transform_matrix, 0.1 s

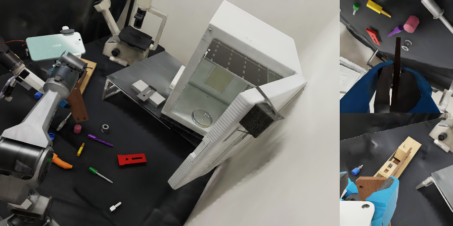R 353 1 263, 56 55 -62, 81 -51 28, 74. L 333 -40 136, 33 -76 -56, 59 63 -51, 9. Camera -174 -509 867, 74 13 -66, 47 -80 37
right matrix: 0.162 0.814 0.558 0.353 0.662 -0.509 0.550 0.001 0.731 0.281 -0.622 0.263; gripper: 0.074
left matrix: -0.740 0.585 0.330 0.333 0.161 0.632 -0.758 -0.040 -0.652 -0.508 -0.562 0.136; gripper: 0.009

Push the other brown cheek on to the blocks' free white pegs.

right matrix: 0.167 0.816 0.554 0.337 0.671 -0.506 0.542 -0.015 0.722 0.281 -0.632 0.276; gripper: 0.075
left matrix: -0.741 0.583 0.333 0.334 0.151 0.628 -0.763 -0.040 -0.654 -0.515 -0.554 0.139; gripper: 0.000
